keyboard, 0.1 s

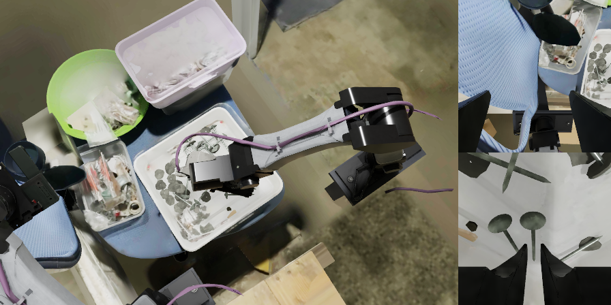R 32 1001 166, -14 99 3, 20 0 98, 14. L -343 706 84, -25 89 38, 83 -1 56, 87. Camera 1022, 0 97 24, 100 0 0

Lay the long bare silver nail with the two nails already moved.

R> a2 r6 s1
